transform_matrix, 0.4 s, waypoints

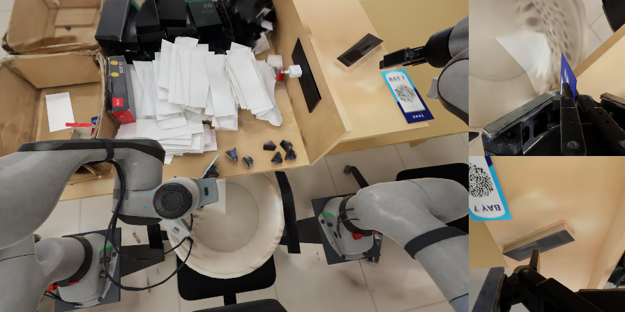R 349 -507 395, 48 -1 -87, -1 100 -2, 88. L 151 88 88, 24 1 -97, 67 72 18, 2. Camera -12 0 852, 33 -9 -94, -15 -99 5
right matrix: -0.875 -0.006 0.484 0.349 -0.015 1.000 -0.014 -0.507 -0.484 -0.019 -0.875 0.395; gripper: 0.088
left matrix: -0.698 0.673 0.244 0.151 0.696 0.718 0.011 0.088 -0.168 0.178 -0.970 0.088; gripper: 0.002

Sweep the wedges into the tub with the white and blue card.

left matrix: -0.648 0.736 0.194 0.092 0.740 0.669 -0.070 0.052 -0.181 0.098 -0.979 0.089; gripper: 0.000
